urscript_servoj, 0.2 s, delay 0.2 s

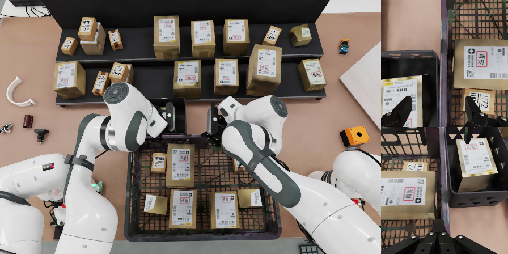R joints -17 -51 85 -146 100 130 -88, 190 -23 177, 3 54 -84, 100 -3 2, 0. L joints 17 -73 -74 -151 -81 102 81, 205 143 189, 3 -23 -97, -100 -2 -3, 79. Camera -90 32 1040, 34 0 -94, -1 -100 -1
servoj([-0.2958, -0.8855, 1.4880, -2.5411, 1.7513, 2.2658, -1.5371]) # right
rq_move(255) # right
servoj([0.2882, -1.2824, -1.2945, -2.6353, -1.4080, 1.7726, 1.4059]) # left
rq_move(29) # left

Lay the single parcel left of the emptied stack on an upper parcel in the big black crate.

servoj([-0.7545, -0.8019, 1.5483, -2.3271, 1.5613, 2.1101, -1.6788]) # right
servoj([0.7886, -1.1054, -1.4171, -2.3004, -1.3519, 1.7577, 1.5874]) # left
